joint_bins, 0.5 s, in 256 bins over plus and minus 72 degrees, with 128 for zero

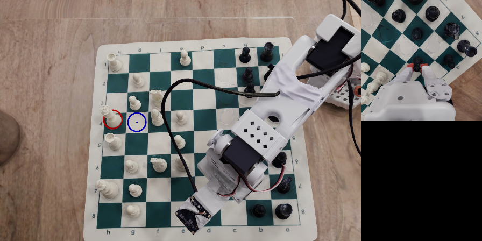R joints -45 29 -16 79 88, 169 171 41, 0 -3 -100, -64 77 -2, 11. Camera 201 262 558, 8 -35 -93, -100 3 -10

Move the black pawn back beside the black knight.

128 127 131 125 128 0
